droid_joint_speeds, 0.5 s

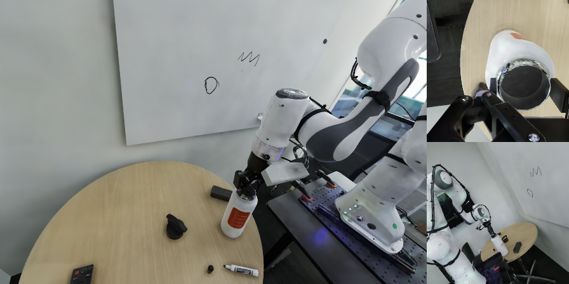R joints 13 14 46 -142 -19 150 81, 416 -222 226, -1 1 -100, 99 -13 -1, 63. Camera 793 7 655, -52 -66 -55, -84 49 21

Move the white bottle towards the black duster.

[0.00, 0.00, 0.00, 0.00, 0.00, 0.00, 0.00, 0.74]
